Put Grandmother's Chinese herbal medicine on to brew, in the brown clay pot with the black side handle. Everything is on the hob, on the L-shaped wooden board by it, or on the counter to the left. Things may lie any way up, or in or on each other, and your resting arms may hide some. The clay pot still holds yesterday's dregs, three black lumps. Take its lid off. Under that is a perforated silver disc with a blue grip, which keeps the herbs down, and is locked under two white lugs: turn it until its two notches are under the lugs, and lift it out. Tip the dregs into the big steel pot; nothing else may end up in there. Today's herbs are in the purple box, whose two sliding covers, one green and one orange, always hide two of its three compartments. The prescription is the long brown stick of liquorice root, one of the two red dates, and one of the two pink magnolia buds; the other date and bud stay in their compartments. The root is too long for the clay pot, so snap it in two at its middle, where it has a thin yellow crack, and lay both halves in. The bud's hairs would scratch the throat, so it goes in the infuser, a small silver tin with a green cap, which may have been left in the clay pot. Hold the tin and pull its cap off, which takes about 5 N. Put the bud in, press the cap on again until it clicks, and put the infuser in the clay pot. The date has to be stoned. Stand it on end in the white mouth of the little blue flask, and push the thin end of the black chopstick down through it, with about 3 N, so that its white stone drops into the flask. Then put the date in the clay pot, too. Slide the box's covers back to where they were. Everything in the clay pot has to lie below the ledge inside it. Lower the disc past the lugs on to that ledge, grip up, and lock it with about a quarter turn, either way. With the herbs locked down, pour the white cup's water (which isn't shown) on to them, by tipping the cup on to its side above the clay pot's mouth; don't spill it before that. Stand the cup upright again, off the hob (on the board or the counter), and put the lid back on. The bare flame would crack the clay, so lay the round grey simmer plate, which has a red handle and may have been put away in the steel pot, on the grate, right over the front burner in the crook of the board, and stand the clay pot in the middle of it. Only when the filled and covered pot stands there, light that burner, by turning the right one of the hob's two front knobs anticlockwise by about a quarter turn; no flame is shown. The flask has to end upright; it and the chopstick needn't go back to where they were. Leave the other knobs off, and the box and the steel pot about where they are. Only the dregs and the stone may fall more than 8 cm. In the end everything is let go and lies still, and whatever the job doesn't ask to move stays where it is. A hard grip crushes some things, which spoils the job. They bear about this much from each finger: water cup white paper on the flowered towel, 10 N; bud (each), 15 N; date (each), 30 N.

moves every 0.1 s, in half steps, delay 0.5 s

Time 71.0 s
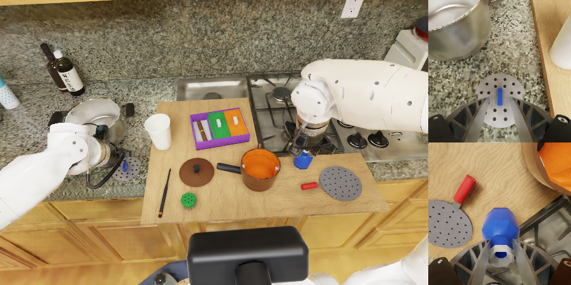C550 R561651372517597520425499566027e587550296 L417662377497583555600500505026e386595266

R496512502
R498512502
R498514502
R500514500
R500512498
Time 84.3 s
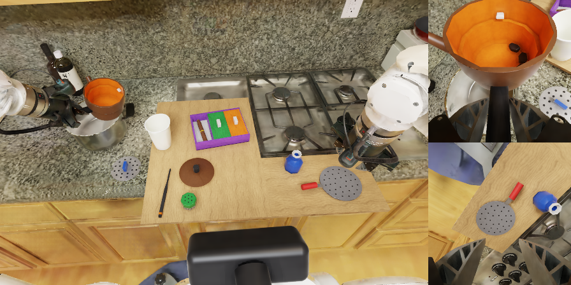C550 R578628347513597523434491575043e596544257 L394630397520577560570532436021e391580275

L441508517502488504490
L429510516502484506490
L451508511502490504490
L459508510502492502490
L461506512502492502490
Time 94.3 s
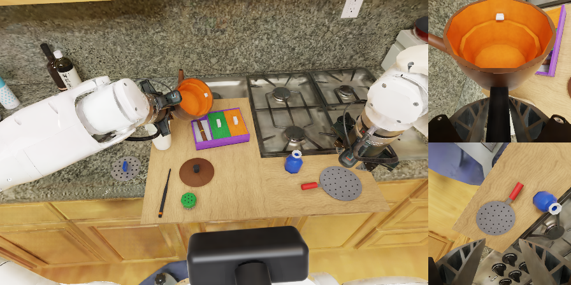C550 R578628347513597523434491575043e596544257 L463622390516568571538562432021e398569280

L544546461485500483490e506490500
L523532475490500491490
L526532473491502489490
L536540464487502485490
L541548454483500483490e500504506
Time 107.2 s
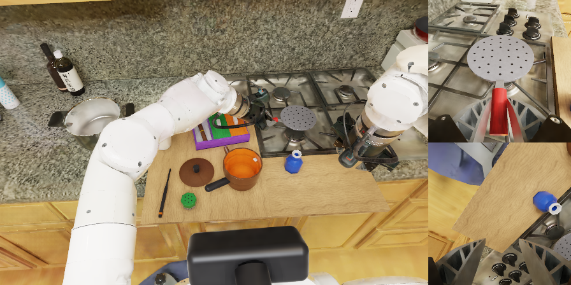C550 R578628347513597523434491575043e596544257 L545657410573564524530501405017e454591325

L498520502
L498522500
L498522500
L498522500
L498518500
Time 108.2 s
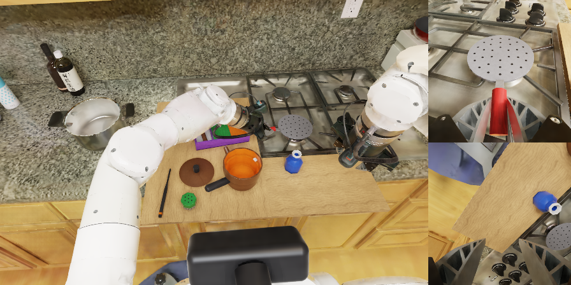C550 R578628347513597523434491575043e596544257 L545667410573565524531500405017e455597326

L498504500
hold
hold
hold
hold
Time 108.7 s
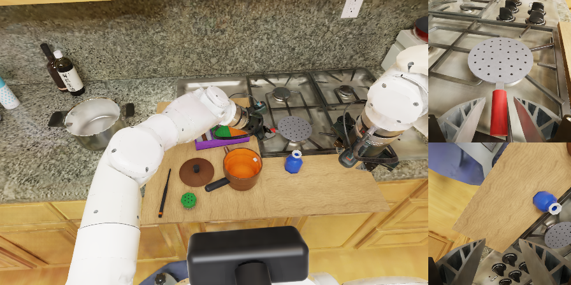C550 R578628347513597523434491575043e596544257 L545668410573564524531500405036e454597326

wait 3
L476480493500498500500
L453460485
L445454489498484502500
L450466491496472504500
L461476482492470502483
L463478486492466502483
L463480488494464502490
L465478488494464502500
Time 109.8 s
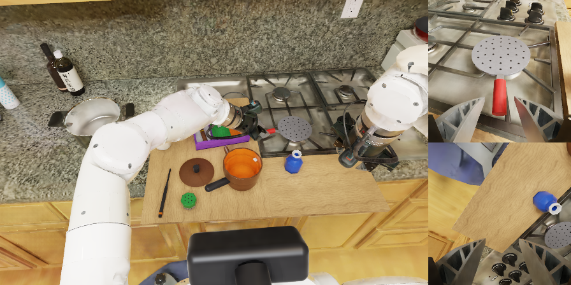C550 R578628347513597523434491575043e596544257 L538665409571565526534500406037e447592324

L463480488492464504500
L463480488492466504500
L463480490494466502500
L461482490494464502500
L463484490494464502500
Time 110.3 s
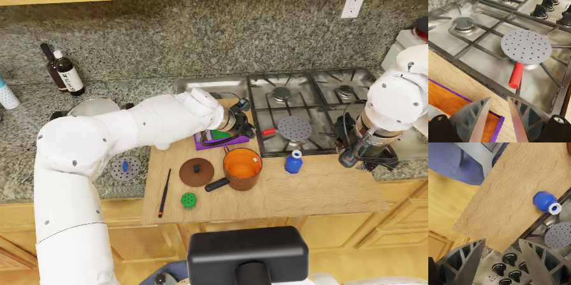C550 R578628347513597523434491575043e596544257 L526661407557570543563496422021e433584320

L465486490494464504500
L463492490494464504500
L463496490494464504500
L461500490492464504500
L462500492494464504500e508504504
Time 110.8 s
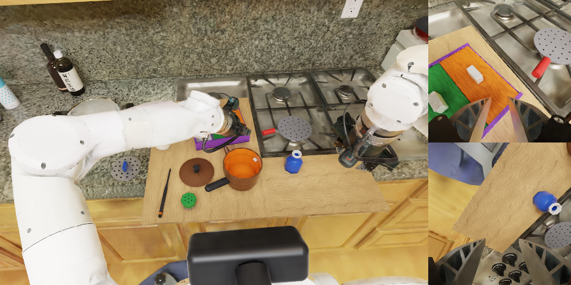C550 R578628347513597523434491575043e596544257 L514658404538575555586494449021e428580316

L462498492494464502500e510506507
L465504488492464502500
L466502492494468504500
L474502494494474502500
L478500497496478500500
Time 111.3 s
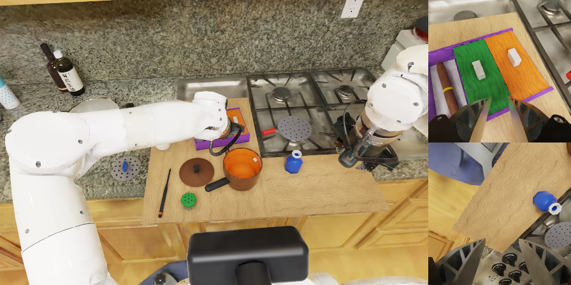C550 R578628347513597523434491575043e596544257 L501658402514580559598496482021e430577316

L488500497498488500500e500522508
L492500498498490500500e498526508
L492502498496488500500
L490498497498488500500
L492498498498488500500
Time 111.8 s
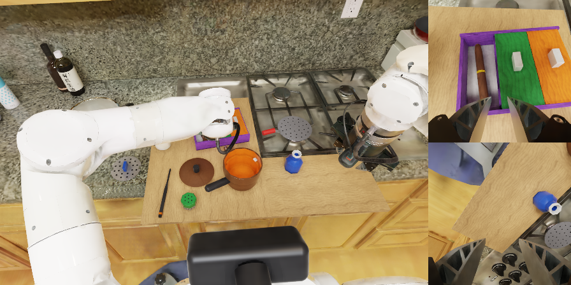C550 R578628347513597523434491575043e596544257 L491659400494583555599498514021e433578318

L490500497498488500500
L490500497498488500500
L496500498498494500500
Le500512504
L504498500e498512502
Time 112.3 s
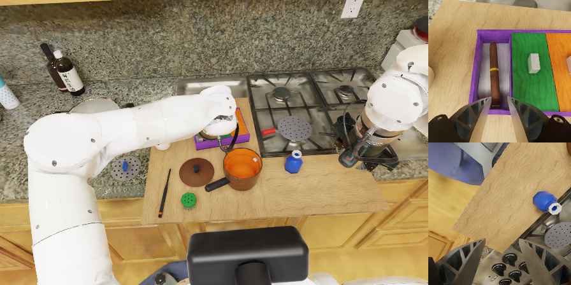C550 R578628347513597523434491575043e596544257 L487660399487584552597500524021e434581319

hold
hold
hold
L499514516
L496528528
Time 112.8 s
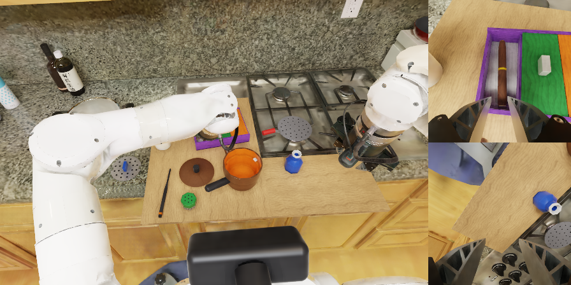C550 R578628347513597523434491575043e596544257 L486660399484585551596500529021e434582320

L493532522
L493528516
L495524514
L495524512
L497520510
L498516508
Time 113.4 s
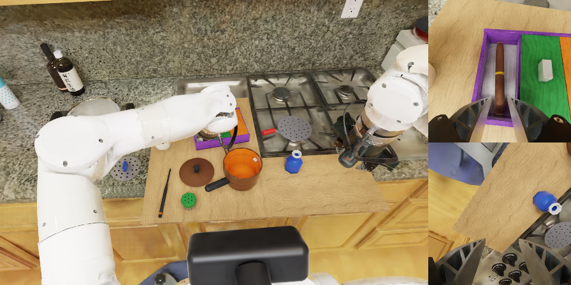C550 R578628347513597523434491575043e596544257 L485663402485585551596500529021e435584320

L498514506
L498514506
L498516506
L498514506e500518504
L498510502e500516502
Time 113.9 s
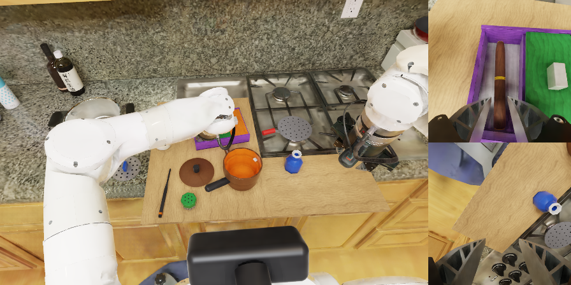C550 R578628347513597523434491575043e596544257 L484668406485585551596500529021e437587322

hold
L500500500500500500480
L500500500500500500480
L500500500500500500487
L500500500500500500487
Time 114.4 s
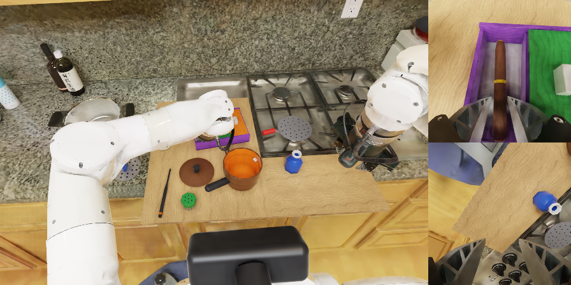C550 R578628347513597523434491575043e596544257 L484671407485585551596500529021e437590322

L500500500500500500487
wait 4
R471492508496504508489 L500478500
R443484519489508515489 L500456500
R439480522487510515494 L502442502
R441484523485510513500 L502450498502506500490
R439484522485510513500 L502456494500510500490
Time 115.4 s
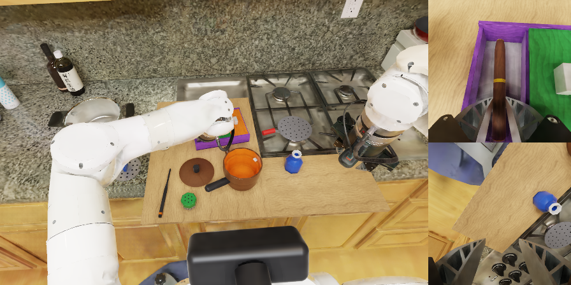C550 R578628347513597523434491575043e596543258 L484671407485585551596500529014e437590322

R439484522485510513500e453482553 L502460492500510500490
R439484522485510515500e451486549 L503466486502516498490
R437484522487510513500 L503474480502522498490
R439486522487508513500 L501476480502522500490
R437490522487508515500 L503476480502524500490
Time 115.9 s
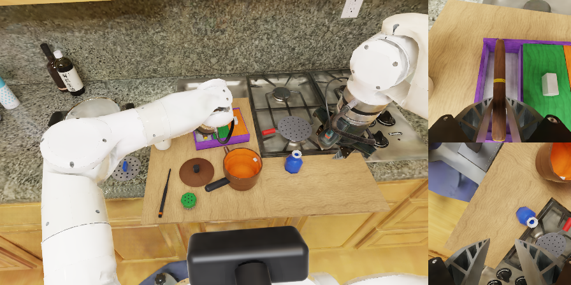C550 R562624351500599511442490581033e589540269 L484661406486585551597501525014e434586320

R434494524487510515500 L505478478500526498490
R435496522487508515500e463506548 L503478478500524498490
R435502522487508515500 L503476478502522500490
R435506522487510515500 L503478478502524500490
R433506520487508515500 L503478478502524498490e463506478
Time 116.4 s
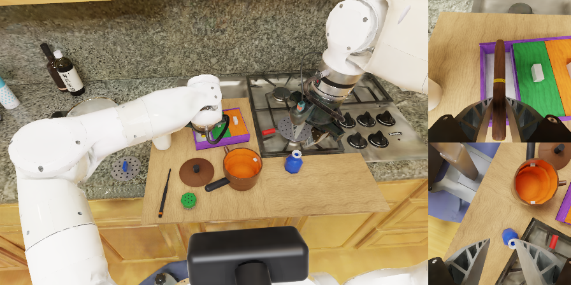C550 R545619357485599500450493586033e580539282 L484655402496585553600501507014e426582316

R435508522489508517500 L501478478502524498490e465508478
R433510522489510517500 L505480476500524498490
R435512522489510517500 L503482478500524500490
R431510522489508517500 L503476480502524498490
R430510524489508517500 L503478478502524498490
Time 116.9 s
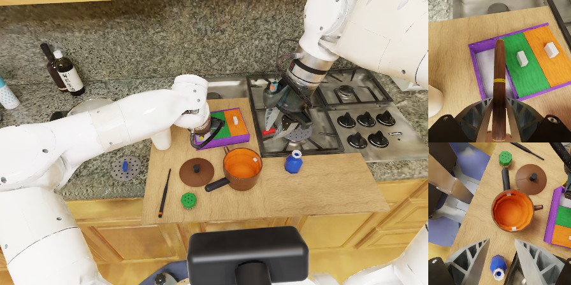C550 R529619362471595492458495591033e574542293 L485650396507585553599501487014e418581311

R433512522489508517500 L503478478502524498490
R490506503498504506500 L503478476500524498490
R545498487508500494500 L501480476500524500490e481490477
R569488482513500491500 L503482478502524500490e483486477
R569486480513500491500 L499484476502522500490
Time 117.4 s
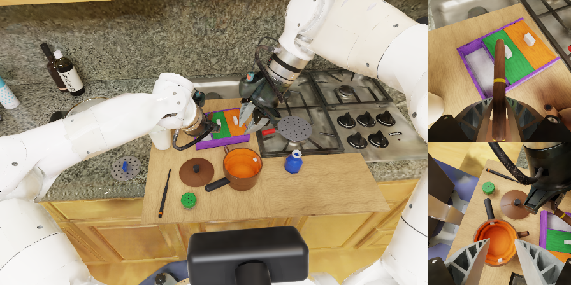C550 R512621367455588485466499594033e570547303 L485646390519584550594500465014e410582305

R569488478511500491500 L500488474500522500490
R567488478510500493500 L504486474500524498490
R567490480512500493500 L504488472500524498490e487488477
R567492478513498491500 L502490472500524498490e490474473
R565492478511498491500 L498490474500524500490
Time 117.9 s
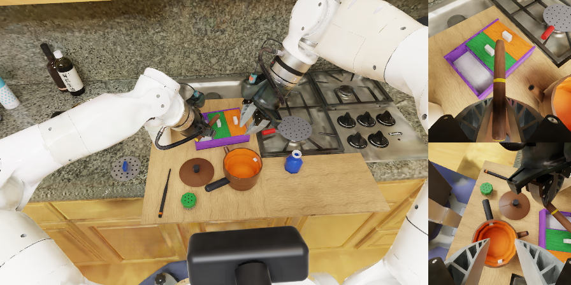C550 R516621366455589488468496595033e573546301 L486641384530584545583500445014e405581300

R565496480512500493500 L498490474500524500490
R567502480512500493500 L500488474500524500490
R563502478510498493500 L499488476500522500490
R561506478512498493500 L499490476500522500490e499468478
R563512478512498493500 L500490474502524498490e501460476
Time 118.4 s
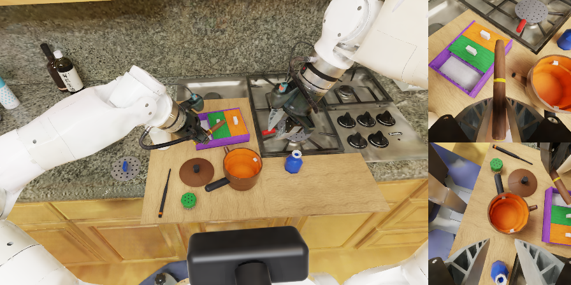C550 R534619360464593497466490594033e581542288 L487638377540584537569500427014e401580295

R561514478510498493500 L494492474502522502490
R561514480512498493500 L496492474500522502490
R561514480513498491500 L500488474500524500490
R555514479510500493500 L497490478500522500490
R533508488506500496500 L499494486500512500490e507476490
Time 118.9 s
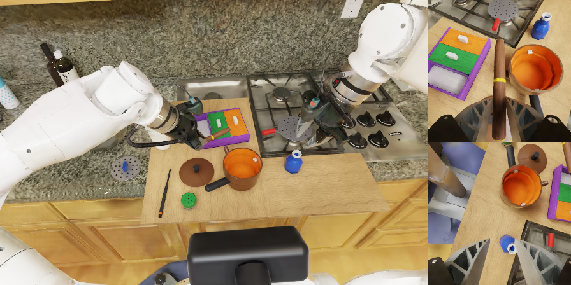C550 R551621355472596507464483592033e589541275 L488635370549583528550499414014e400577291

R525506489506498498500 L498498496e509474490
R529508490506498496500
R527508490506500496500
R520506493506500496500
R516504495
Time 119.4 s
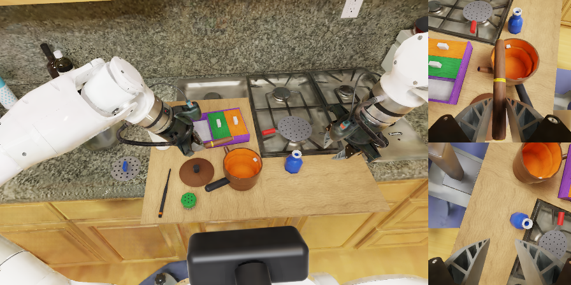C550 R567625350480597515462478590033e596544262 L487633363553583518532500405014e400573288

R514504495
R512504497502498498500 Le506484496
R512504497 Le508482494
R510504497504500498500
R510504497
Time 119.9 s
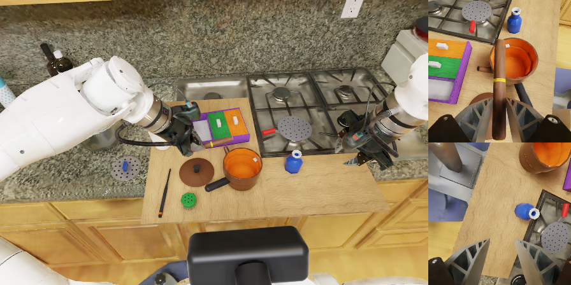C550 R574627348483597520460475588033e599546256 L487633363553583518532500405014e401570287

R506502496
hold
hold
hold
hold
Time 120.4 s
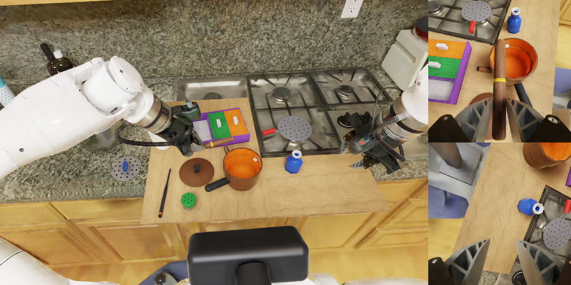C550 R577628347484596521460474588033e600547254 L487633363553583518532500405014e402569286

hold
hold
R471500508496500504500
R443500517492500508500
R433502520487500509500
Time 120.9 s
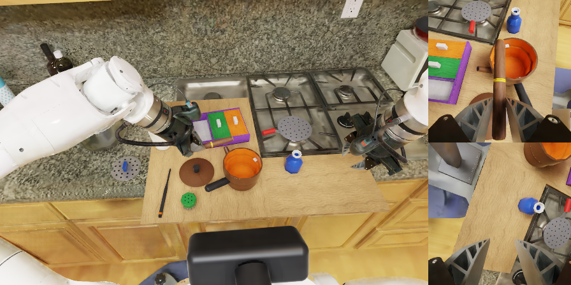C550 R577628347485596522460474588033e600547254 L487633363553583518532500405014e402568286

R435504518485502509500
R435504518487502509500
R435504518488502507500
R435504520488502507500
R435504520488502507500
R435504520487502509500
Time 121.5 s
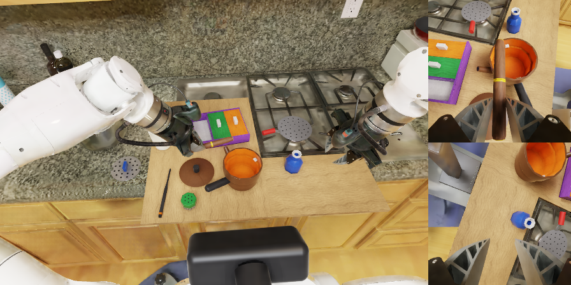C550 R566628350478596516461476589033e598545262 L487633363553583518532500405014e402568286

R433502520487500509500
R433502520488500507500
R433504520488502507500
R433504518488502507500
R431504518487500509500
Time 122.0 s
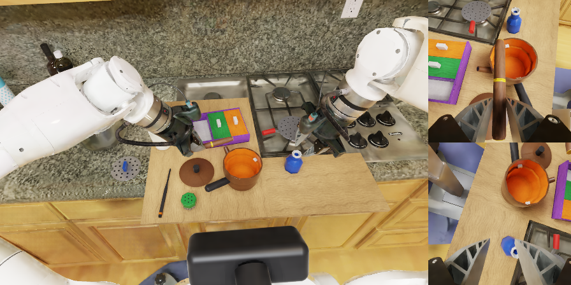C550 R548628355470595507464482592033e591543276 L487633363553583518532500405014e402568286

R429504520487500509500
R431504520488502507500
R431504520488500507500
R429504520487500509500
R433504518487500509500
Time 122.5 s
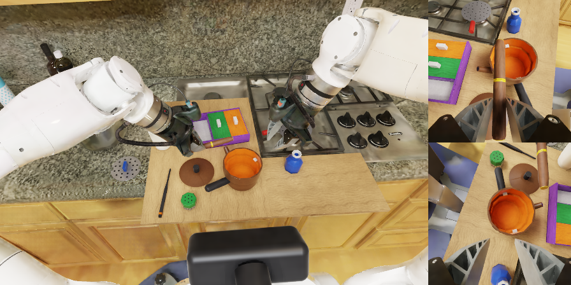C550 R530628360462592498467488594033e583544289 L487633363553583518532500405014e402568286

R441504515490500507500
R455504511492500504500
R464510506494500502500
R468516502496500502500
R472516500
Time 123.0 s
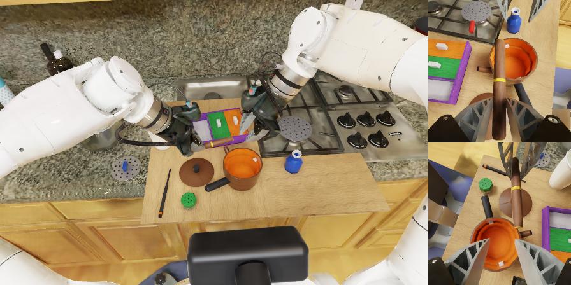C550 R513627366453588489468495595033e574548302 L487633363553583518532500405014e402568286

R476512501498500502500
R484506499e502510508
R490508497
R492510498
R492514498
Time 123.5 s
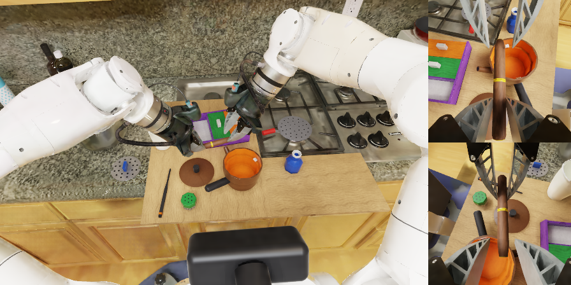C550 R503630368451586485469499595033e569551308 L487633363553583518532500405014e402568286

R492512498
R490512495
R492510496
R494506496
R496502498
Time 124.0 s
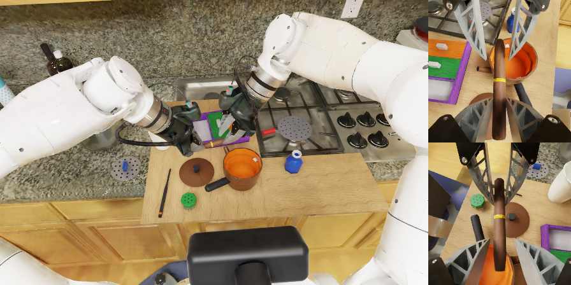C550 R500632368450585484469499595033e568553310 L487633363553583518532500405014e402568286

R496500498500500502467
R498500498500500502467
R498500498498498500482
R498500500500500500487
R498500500500500500487
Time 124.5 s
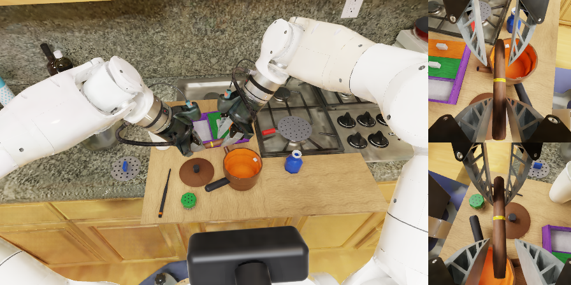C550 R499634368450585484469500595033e568553310 L487633363553583518532500405014e402568286

R498498498500500500487
hold
hold
hold
hold
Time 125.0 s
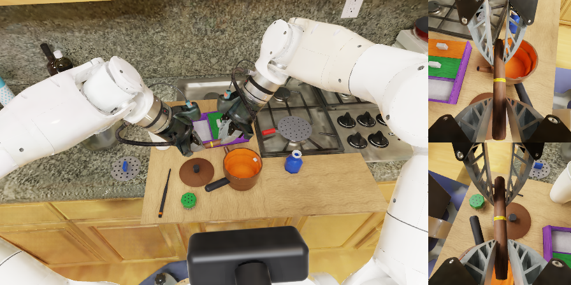C550 R499634367450585484469500595014e568553310 L487633363553583518532500405014e402568286

R500500498500508500490 L500500498500492500490
R500500496500516500490 L500500496500484500490
R502498494500518502490 L502498494500482500490
R502498496500518502490 L504498494500482500490
R502498496500518502490 L504498494500484498490e501482480
R502498494500518500490 L504498492500484498490e503476478
R502500494500520500490 L502498492500482500490
R502500494500520502490 L504498492500482500490
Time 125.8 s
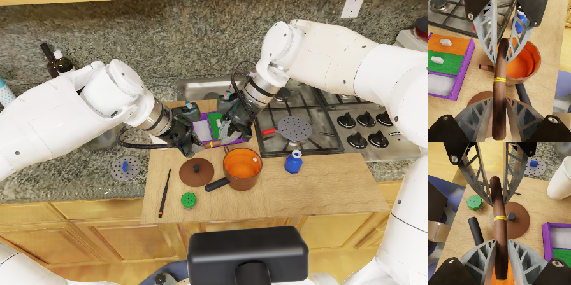C550 R499634367449585488476500597014e569552308 L487633363551583521539500408014e401568285

R502500496500518502490 L505498490500482500490
R502500496500518500490 L505498490500484500490e513468479
R508500500500512500490 L498498492500492500490e513468479
R512500505 L492500492
R516502507 L488502493
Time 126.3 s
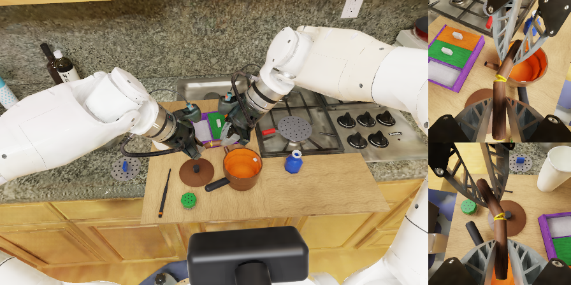C550 R499634366448585497493500600014e573548303 L487633362547583530554500416014e401566281

R514502507 L488502497
R510502505 L492502498e507484488
R508502504 L496502498e509482490
R508504502 L496502500
R506504502 L498502500
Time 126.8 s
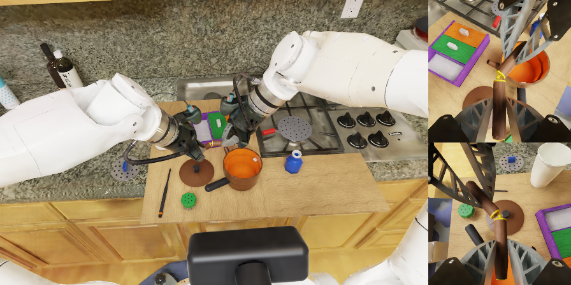C550 R500634365447585502503500600014e575546300 L486633361544583534562500421014e402562278

R506504502
R506504502
R504502502
hold
hold
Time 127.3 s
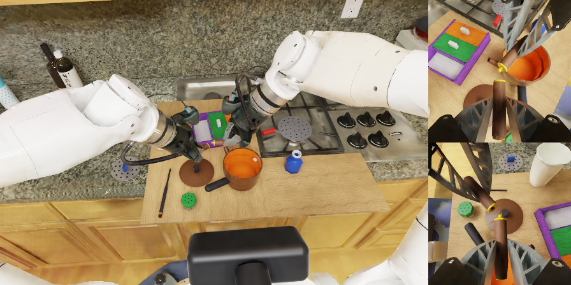C550 R501634366447585502503500600014e576546299 L485633360544583534562500421014e402560276

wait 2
R521508509511492491490
R539514516519486481490
R543516517521484477490
R541518514521484477490
R537522512519484481490
R529520510517486483490
R524516507513490487490
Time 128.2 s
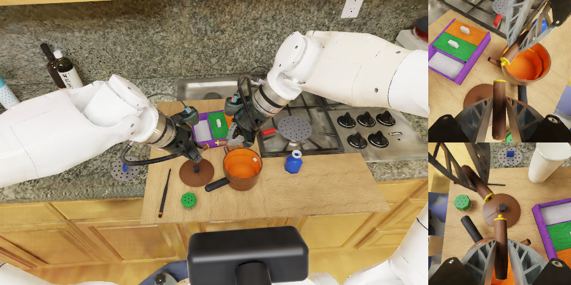C550 R506636368452588505498493600014e576546299 L485633360544583534562500421014e402560276

R510508503506494492490
R510508503506496494490
R510508505508494492490
R510508503506494492490
R508508502506496494490
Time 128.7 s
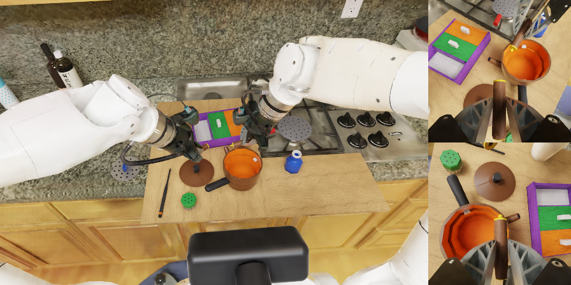C550 R515640372465593515485479597014e574543296 L485633360544583534562500421014e402560276

R510508503506496494490
R510508501504496494490
R510506503504496494490
R506504502504496496490
hold
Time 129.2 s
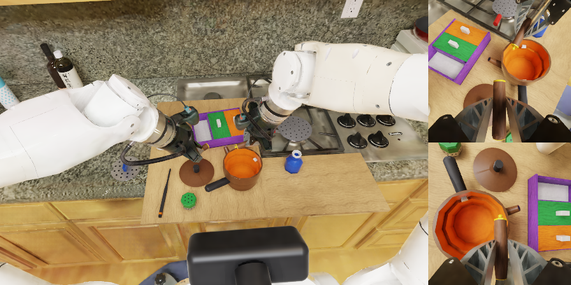C550 R518642373470593519479474594014e573542295 L485633360544583534562500421014e402560276

hold
hold
hold
R477512489500500498490
R455524479
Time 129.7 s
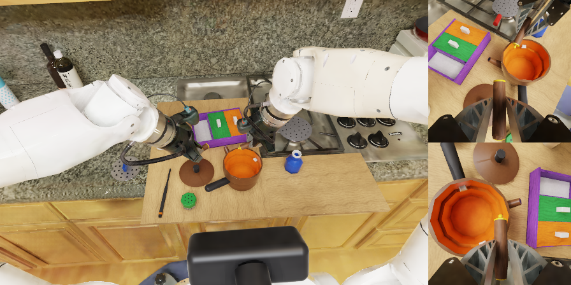C550 R520644374473594522475471592014e573542294 L485633360544583534562500421014e402560276

R457538479498498496490
R479550487
R490558491
R494556492
R498538494
R500532496
R500532500
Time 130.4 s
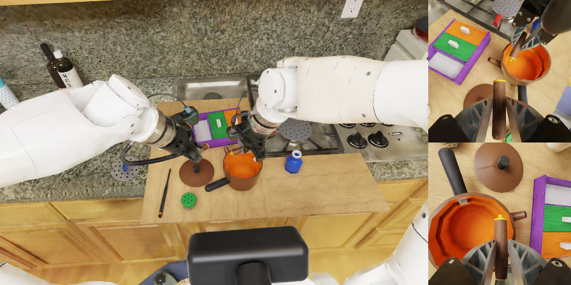C550 R514649372475594523474471592014e569542296 L485633360544583534562500421014e402560276

R502532496
R500526496
R500518498
R500514498
R500514498
